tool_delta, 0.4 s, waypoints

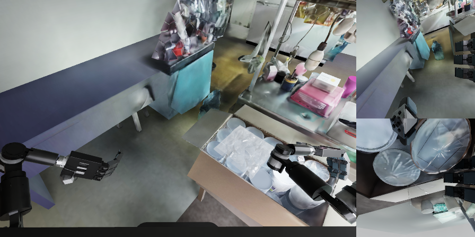R 692 806 397, -9 77 -63, -92 18 35, 91, tips -104 -44 144, -154 -164 128, -114 -168 138, -89 -188 130. L -410 731 436, -30 34 89, 95 2 31, 114, tips -111 41 144, -161 175 129, -136 196 130, -109 215 121. Base. Camera 878, 0 72 69, 100 0 0

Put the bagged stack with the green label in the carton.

R603477380493503513499t500500500i500500500m499499500r500500500 L500500500500500500500m500500500r500499500 B500500500
